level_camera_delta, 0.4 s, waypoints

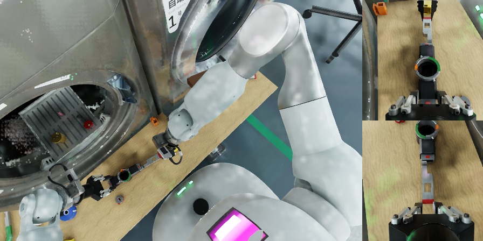R -87 917 142, -29 94 -16, -51 -1 86, 24. L -276 919 31, 44 86 26, 52 0 -85, 36. Camera 1180, 0 95 31, 100 0 0

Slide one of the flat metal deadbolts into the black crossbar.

R499500501500500500484 L494500500500504502484
